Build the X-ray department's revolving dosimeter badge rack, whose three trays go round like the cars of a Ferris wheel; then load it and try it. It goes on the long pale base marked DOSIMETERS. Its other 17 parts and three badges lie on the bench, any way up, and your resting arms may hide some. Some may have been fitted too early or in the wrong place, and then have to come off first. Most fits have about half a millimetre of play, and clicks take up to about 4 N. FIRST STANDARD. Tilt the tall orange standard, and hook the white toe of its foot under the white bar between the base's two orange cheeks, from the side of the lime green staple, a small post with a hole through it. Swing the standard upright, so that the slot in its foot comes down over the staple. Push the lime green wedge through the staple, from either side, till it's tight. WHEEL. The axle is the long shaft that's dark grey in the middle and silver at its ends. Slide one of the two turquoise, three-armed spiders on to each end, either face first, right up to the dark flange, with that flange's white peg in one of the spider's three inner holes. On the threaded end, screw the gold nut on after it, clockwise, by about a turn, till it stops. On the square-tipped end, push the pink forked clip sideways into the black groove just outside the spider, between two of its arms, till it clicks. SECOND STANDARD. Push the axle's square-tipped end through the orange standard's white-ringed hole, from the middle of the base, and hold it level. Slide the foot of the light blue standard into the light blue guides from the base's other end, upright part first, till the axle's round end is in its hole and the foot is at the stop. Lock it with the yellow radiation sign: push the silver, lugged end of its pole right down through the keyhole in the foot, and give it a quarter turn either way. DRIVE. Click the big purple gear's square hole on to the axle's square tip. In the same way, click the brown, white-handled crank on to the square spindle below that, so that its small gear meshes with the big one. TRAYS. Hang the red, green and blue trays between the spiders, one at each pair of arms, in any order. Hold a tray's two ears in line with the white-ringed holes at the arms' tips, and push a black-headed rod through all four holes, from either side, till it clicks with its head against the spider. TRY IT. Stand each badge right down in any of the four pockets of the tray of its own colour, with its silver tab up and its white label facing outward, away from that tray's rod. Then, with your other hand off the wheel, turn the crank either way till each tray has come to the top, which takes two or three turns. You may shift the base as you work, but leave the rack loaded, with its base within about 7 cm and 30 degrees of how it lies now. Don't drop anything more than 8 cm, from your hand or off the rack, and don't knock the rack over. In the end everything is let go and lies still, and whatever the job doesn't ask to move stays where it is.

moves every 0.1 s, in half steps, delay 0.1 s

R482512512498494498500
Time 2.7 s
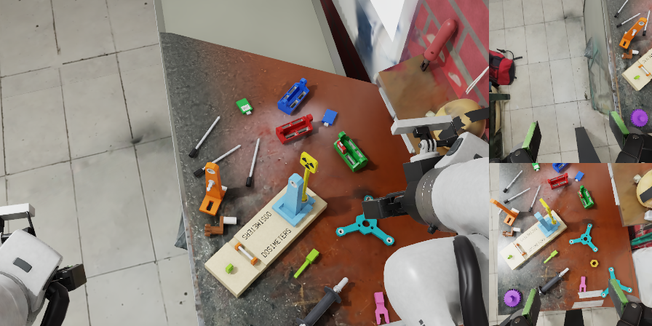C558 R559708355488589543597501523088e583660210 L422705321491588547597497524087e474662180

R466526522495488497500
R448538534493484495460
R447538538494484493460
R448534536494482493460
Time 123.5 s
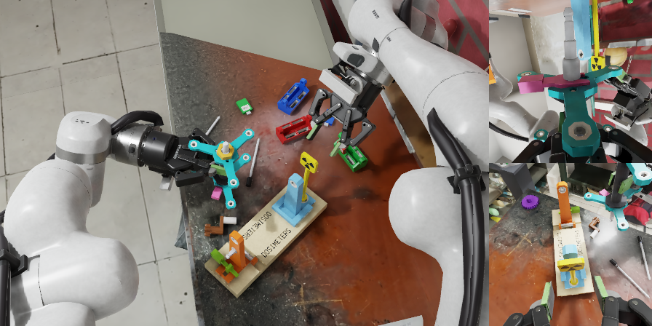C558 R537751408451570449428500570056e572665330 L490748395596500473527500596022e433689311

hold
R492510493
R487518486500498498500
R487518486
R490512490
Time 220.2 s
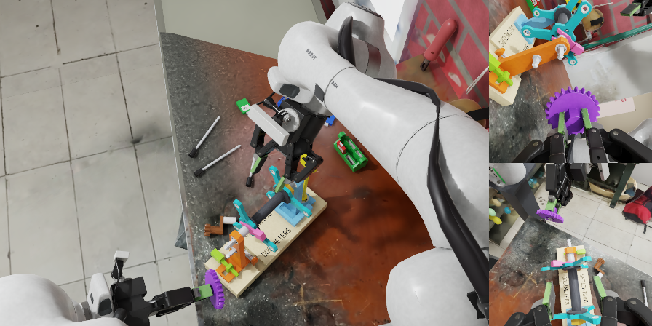C558 R507732377458580456428500569054e561641296 L480762337590518540527406480023e448641269

L492506520529478504490
L494506520529476504490
L492508518528476504490
L492506518528476506490
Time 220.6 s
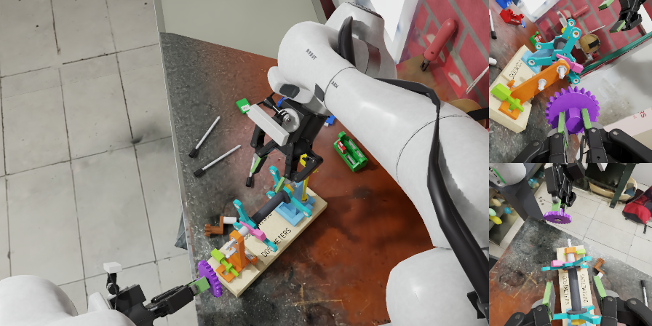C558 R507732377458580456428500569054e561641296 L478762341581510558535413465023e448643272

L492506520530478506490
L501508524526480505490
L507508525519484502490
L511506520513490501490
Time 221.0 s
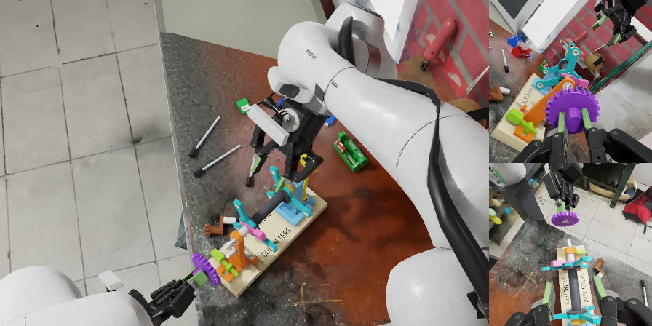C558 R507732377458580456428500569054e561641296 L478762346571500570544422455023e449645277

L511504514504496501490
L510506510e497502505
L513504512
L511504512
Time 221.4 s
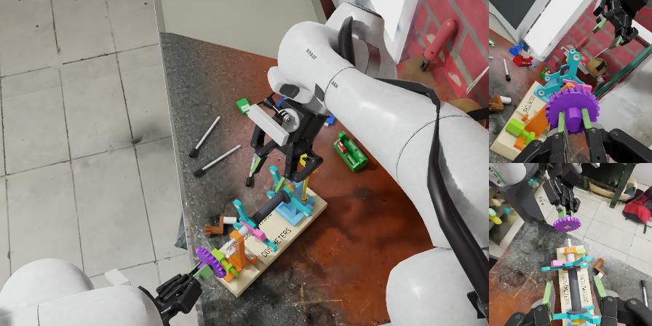C558 R507732377458580456428500569054e561641296 L480763349570499571546424454023e450647280

L511504512
L513504512
L508504507
L504504501
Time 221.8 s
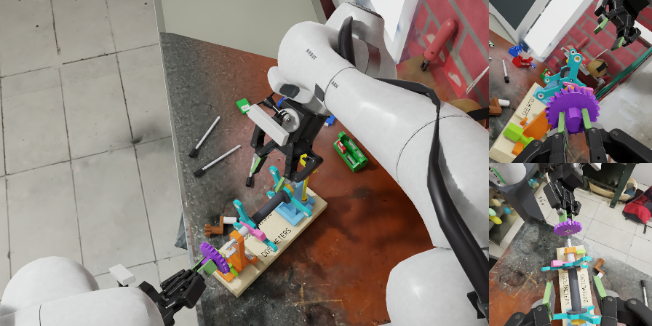C558 R507732377458580456428500569054e561641296 L481762351570499571546424454023e450647280

L502504500
L502504500
hold
hold
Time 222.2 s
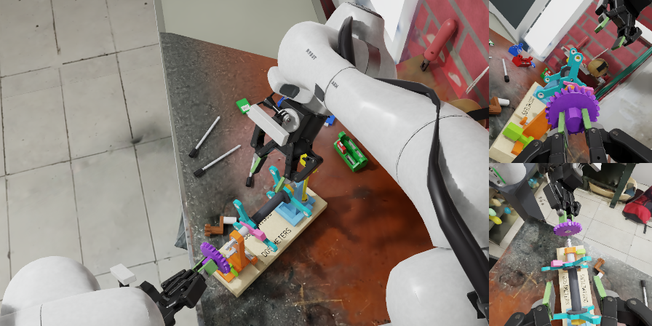C558 R507732377458580456428500569054e561641296 L482763351570499571545423455023e450647280

hold
L503502503505500505490
L505502505513500512490
L508504507518500519490
L508504507523502522490
L508502507524502524490
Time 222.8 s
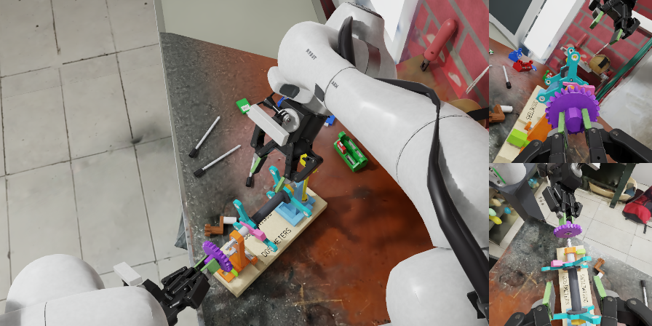C558 R507732377458580456428500569054e561641296 L483763352570499571554436446023e451647281

L508502508524502524490
L507502505521500520490
L505502505518500517490
L505504505510500510490
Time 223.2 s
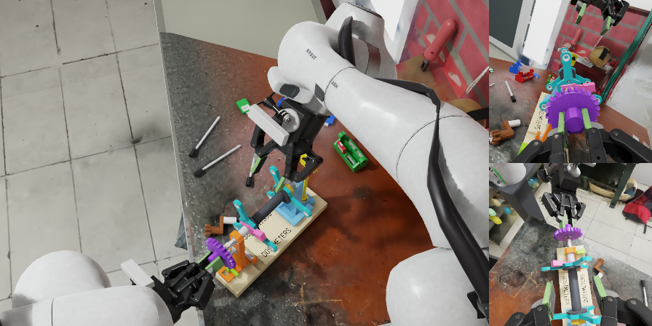C558 R507732377458580456428500569054e561641296 L484763353571499570562454437023e452648282

L506502507505500505490
L508502508
L508502508
L508502508
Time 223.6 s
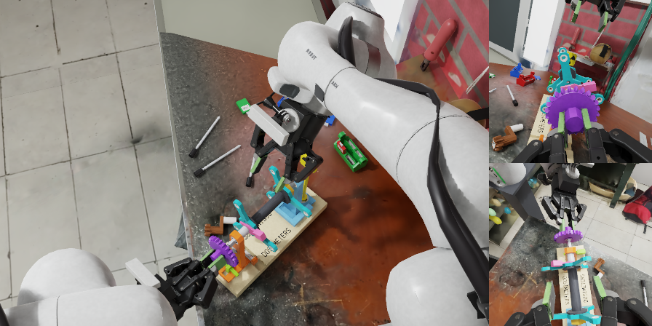C558 R507732377458580456428500569054e561641296 L486763355571499570563456436023e453648282

L508502508
L508502508
L508502508
L508502508
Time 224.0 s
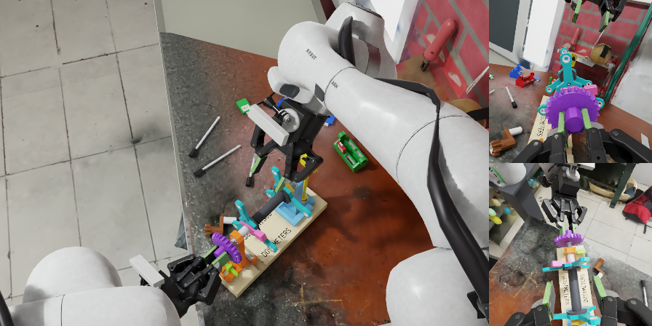C558 R507732377458580456428500569054e561641296 L487763356571499570563457436023e454648282

L508502508
L508502508
L508504508
L508502510
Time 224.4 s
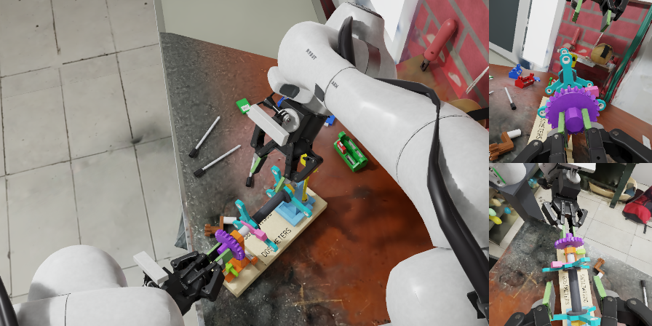C558 R507732377458580456428500569054e561641296 L489763358571499570563457436023e455648283

L510502510
L508502507
L502502502
L502502502
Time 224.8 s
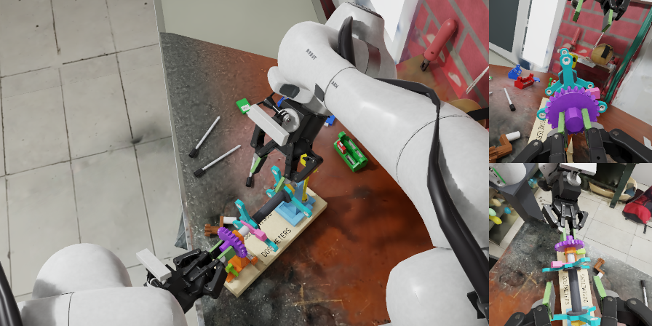C558 R507732377458580456428500569053e561641296 L490763359571499570563456436023e455648283

L502502502
L502502502
L502502502
L502502502
L502502502
L502502502482502483490
L502502502464502465490
L502504502458502458490
L502504502459502460490
L500504500459502460490
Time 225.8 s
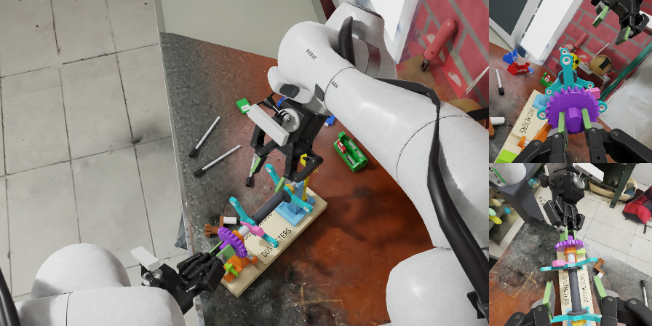C558 R507732377458580456428500569053e561641296 L490763359571498571545425453023e454648283

L500504500457502460490
L500504500475502479490
L502504500493502495490
L502504500
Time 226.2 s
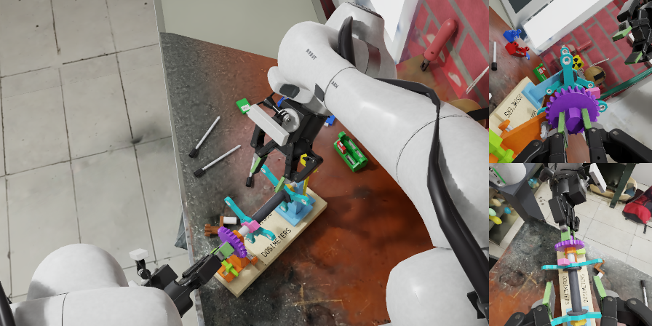C558 R507732377458580456428500569053e561640296 L490763359571499570530410468023e454648283

L502504500
L502504500
L502504500
L502504500
L502504500
R485508499503506493500 L502502500
R471516498505510487500 L500502502
R447526493509514477500 L500502500500500500514
R437530493511516473500 L500502500500500500514
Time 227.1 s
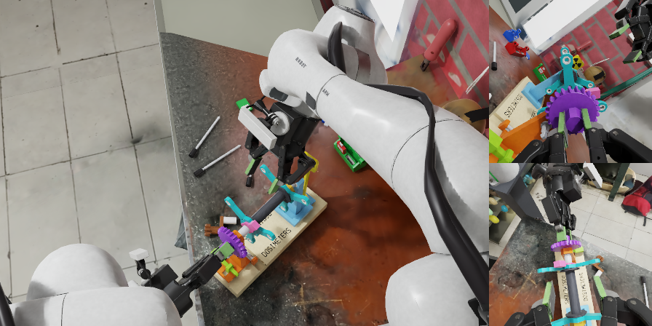C558 R502735377462584461433504574053e560640294 L490763359571499570530410468023e454648283

R458520497507512484500 L500502500500500500514
R462520496507512484489 L500500500500500500507
R459524499508516480488
R454522494508510482491
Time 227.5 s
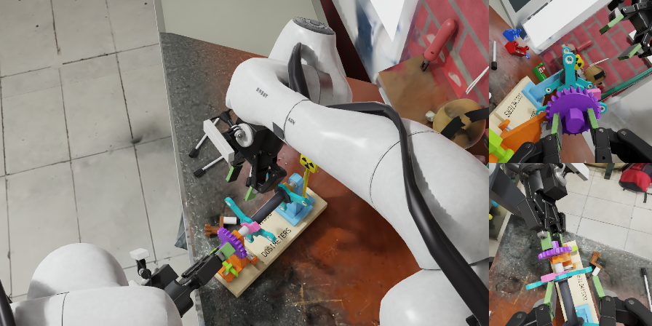C558 R492740376471591470442509581042e557640292 L490763359571499570530410468037e453648283

R455532500508512480500 L484500485
R471542517509520476500 L469500470
R469534509508512482500 L474498473
R467538507508510482500 L472496473
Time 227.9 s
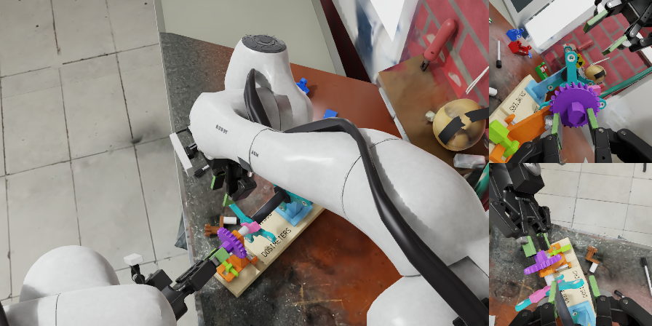C558 R483747376483596478451511586042e553641294 L485764355571499571530410468036e451648282

R487546523507516478500 L467498470
R482546520506512482500 L465498471
R471546517507512484500 L456494477
R484540522510516479500 L449496482
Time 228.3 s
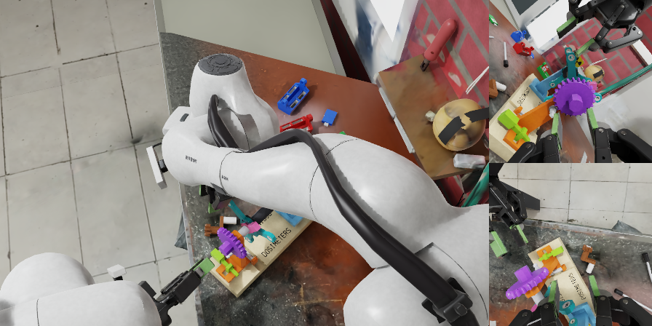C558 R480755379492598484462512592042e547644299 L479764351571499570530410468036e448648282

R481542516508512480500 L445496483
R474546514506510482500 L443498482
R486536521508512482500 L445500483
R482542520508512480500 L431500482
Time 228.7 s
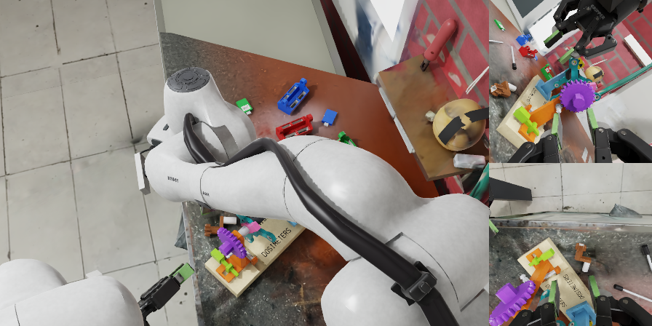C558 R477763382505599490472511595042e541649303 L467764348571499570531410468036e443649281

R473552516507514478500 L428498479
R478550523509516477500 L434500480
R484542520508514480500 L443500484
R489550506509514477500 L454498487e473506498
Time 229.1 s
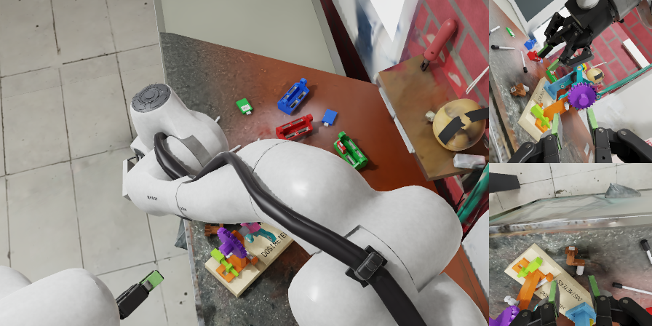C558 R471774385518598494483509598042e532656308 L453764344571499571530410468036e437650282

R499554504509516476500 L467498491e478504494
R498546502508512480500 L478498493
R498534500505510485500 L491500496
R506524501505508487500
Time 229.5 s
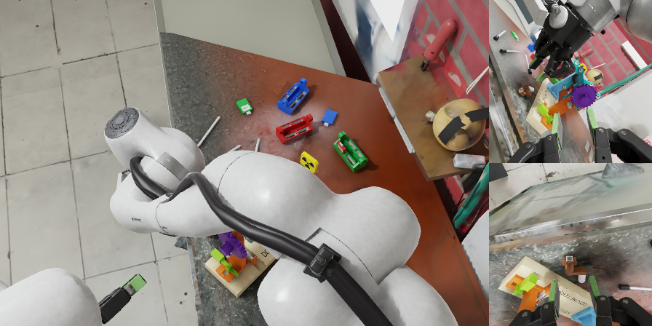C558 R471783385531595497494505600042e525663311 L448764343571499570530410468036e434651281

R505528497505508487500
R503528497506506489500
R504518499504506491500
R502510502501504496500
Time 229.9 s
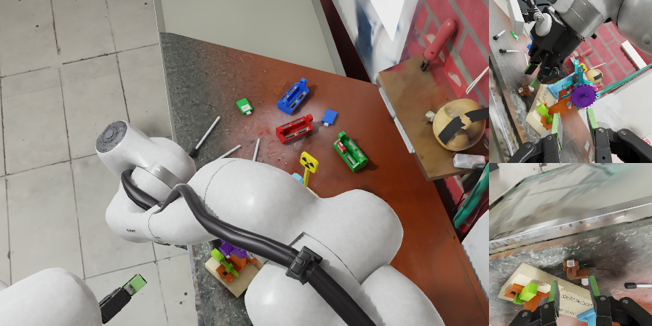C558 R472788384538593498499502600042e522666312 L448764343571499570530410468036e434651281

R502510502501502496500
R502512500503502493500
R503516497502504491500
R502516498503504493500
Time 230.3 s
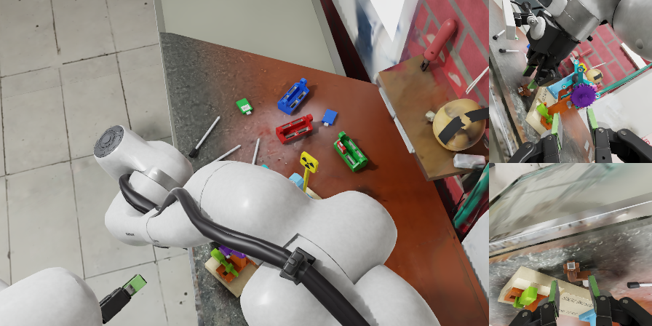C558 R473791383541591498501501600042e520668312 L448764343571499570530410468036e434651282

R503510503
R501502504
hold
hold
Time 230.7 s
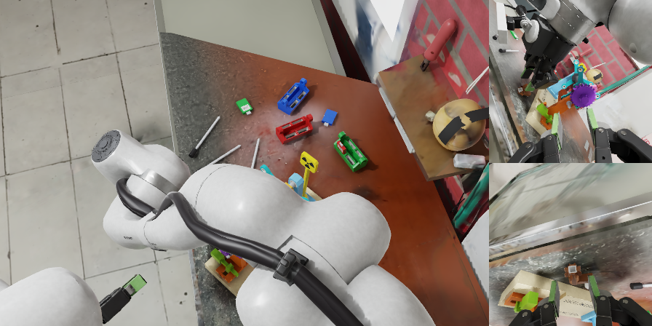C558 R473792383542591499502501600042e519670312 L448764343571499570530410468036e434651282

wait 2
R509516502502500498500
R515528501
R512524499
R508516500
R508512500
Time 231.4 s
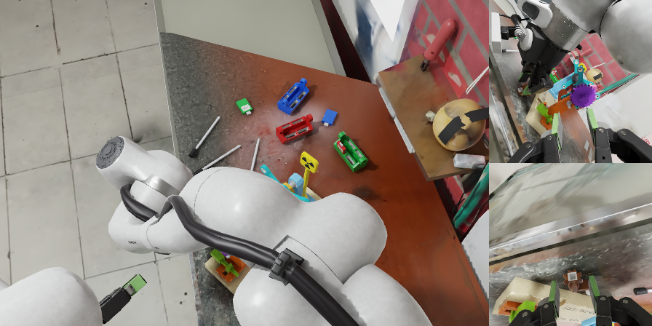C558 R475796383543590499502500600042e518671313 L448764343571499570530410468036e434651282

R510518500
R509518502
R504508501
R504508501
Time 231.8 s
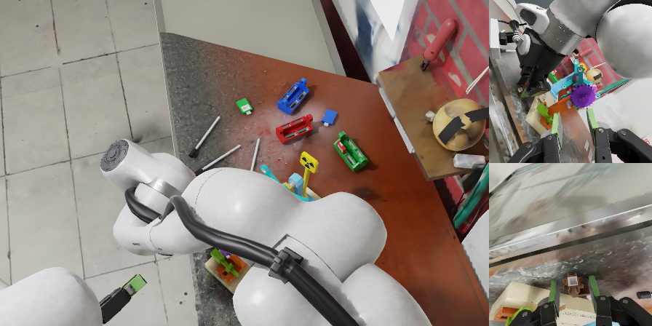C558 R477799383543590499502500600042e518672313 L448764343571499570530410468036e434651282

R506512499
R508516500
R504510501
hold
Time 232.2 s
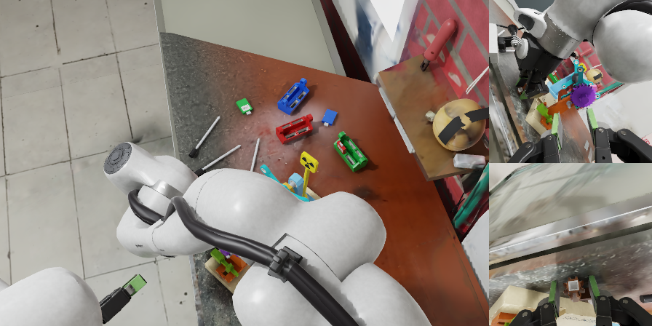C558 R478801383543590499502500600042e518672314 L448764343571499570530410468036e434651282

hold
R500500500500500498460
R500500500500500498460
R500500500500500500461
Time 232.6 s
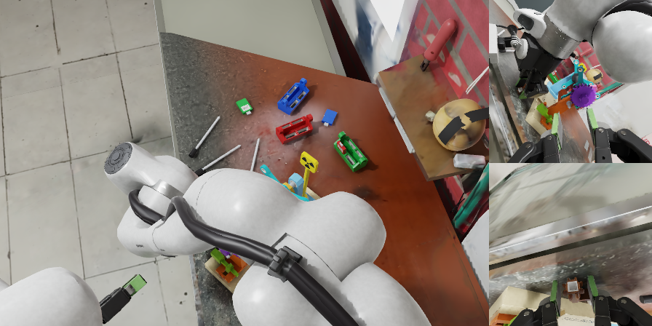C558 R478801383543590499502500600029e518672314 L448764343571499570530410468036e434651282

R500500500500500500471
R500500500500500500473
R500500498500500500473
R500500498500500500473
hold
R500476500 L506490511495500507500
R500454500 L511480522491502516500
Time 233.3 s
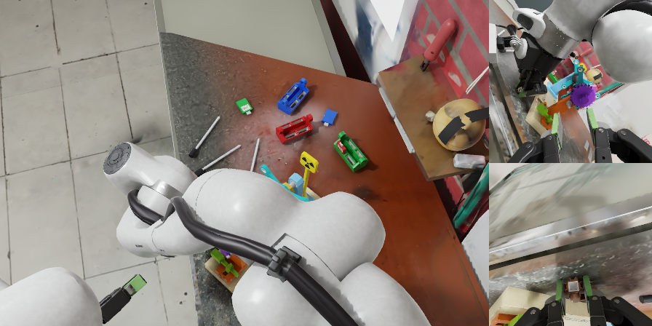C558 R477801384543590499502500600027e519671314 L448764343572500570531410468036e436649277

R498440502495512505490 L521462540485502526500
R497450503490520510490 L522456546482500530500
R492462510485528516490 L525456550481500533500
R488464511483530516490 L525456550479502533500
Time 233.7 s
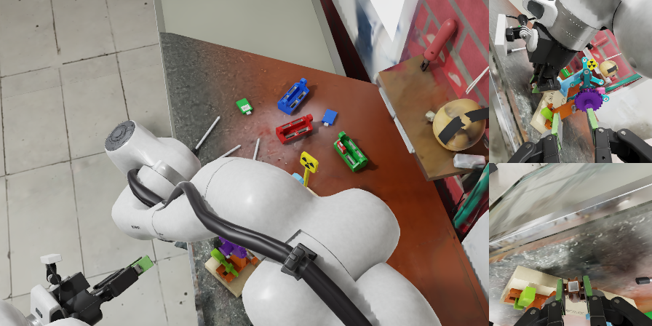C558 R477790385537592489515506599027e522668314 L452755352571523567549416477036e444639260

R485462507483530516490 L525458550479504533500
R486464509485530516490 L521458551479504535500
R485464507485530516490 L521458549481502533500
R484462503483530516490 L520460545481502533500
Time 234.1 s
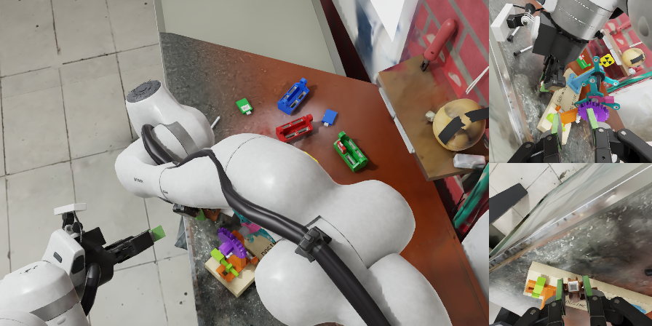C558 R475782386522594473535518592027e527668318 L457747363564548560567427487036e449636244

R484462501483532516490 L513470532485502524500
R482464500485532518490 L509478525489500517500
R481464498485530518490 L502492508495500507500
R483460496485530518490 L500496502
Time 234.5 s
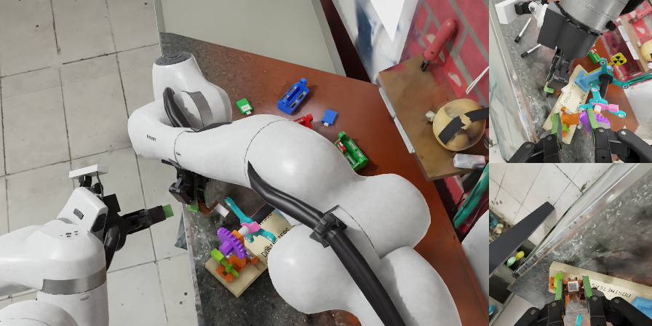C558 R471775387503592460552533579027e532668321 L460742368558561555576435491036e451635241

R483460498485530516490 L497498497
R484460499485532516490 L497500497
R485460495483530518490
R486460491485530518490
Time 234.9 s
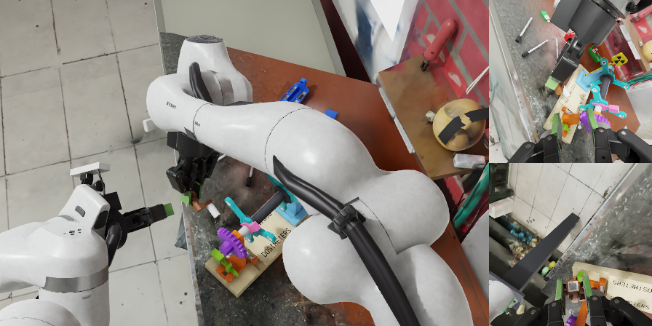C558 R468767387483586452564547561027e537665322 L459742368558561555576435492036e451635241

R487462486485532518490
R484464481485532518490
R486466481485530518490
R490464482487530517490
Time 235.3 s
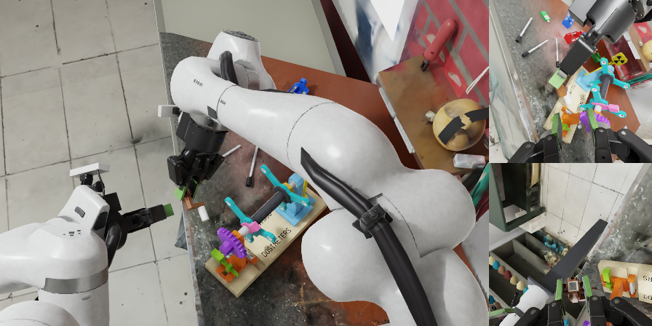C558 R466759383462577449569560540027e543660319 L459742368558561555576435492036e451635241

R488464484487530517490
R488468484489528515490
R492478490492520510490
R492482492493516508490
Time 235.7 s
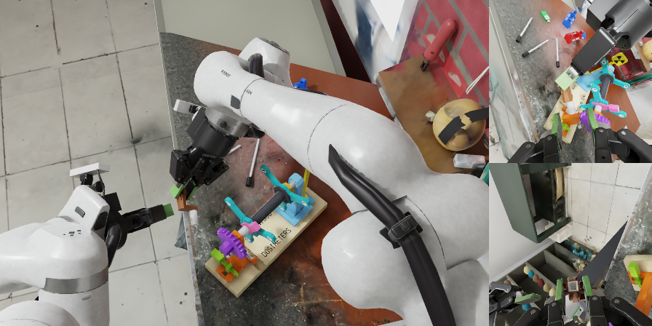C558 R464753381446569452569569521027e547654315 L459742368558561555576436492036e451635241

R492482492493514508490
R494484493496514509490
R495486495496512509490
R495488495497510507490
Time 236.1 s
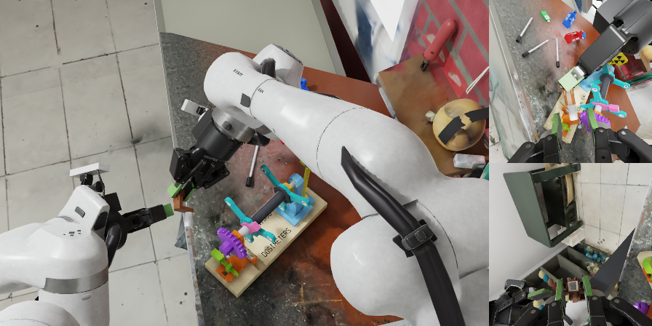C558 R463750379438564455567573512027e549652313 L459742368558561555576436492036e451635241

R495488497497508505490
R495486497497510505490
R495488497497508505490
R498496498499504504490
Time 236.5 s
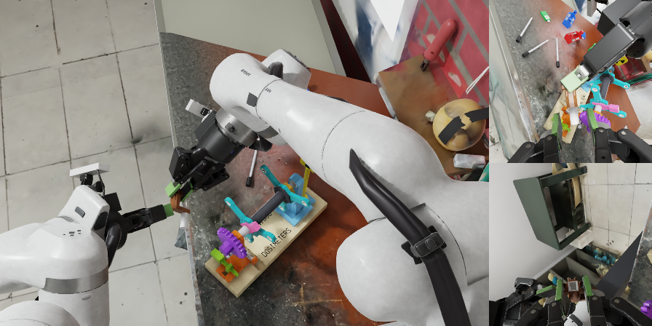C558 R463748378434561457566575506027e550650311 L459742368558561555576436492036e451635240

hold
R497498503
R498498502
R498498502
hold
